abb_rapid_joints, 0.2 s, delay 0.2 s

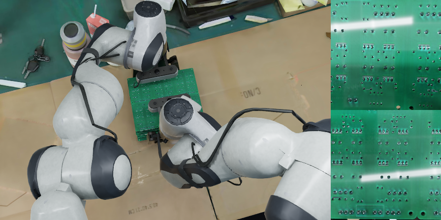R joints 53 22 -17 -137 7 163 36, 442 -16 27, 12 -2 -99, -8 -100 1, 88. L joints -8 60 -28 -68 24 117 148, 650 -24 25, -12 1 -99, 7 100 0, 88. Camera 81 108 1266, 35 -10 -93, -28 -96 0
T_ROB_R: MoveAbsJ [53.2,22.3,-17.4,-136.8,6.5,162.6,35.5], vmax, fine, tool0;
T_ROB_R: g_MoveTo 87.8;
T_ROB_L: MoveAbsJ [-7.8,60.2,-27.9,-67.8,24.3,116.5,147.8], vmax, fine, tool0;
T_ROB_L: g_MoveTo 87.8;

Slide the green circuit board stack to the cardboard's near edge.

T_ROB_R: MoveAbsJ [49.5,25.0,-13.8,-136.4,8.3,165.1,33.0], vmax, fine, tool0;
T_ROB_L: MoveAbsJ [-8.2,62.1,-27.7,-68.5,25.2,119.0,146.8], vmax, fine, tool0;
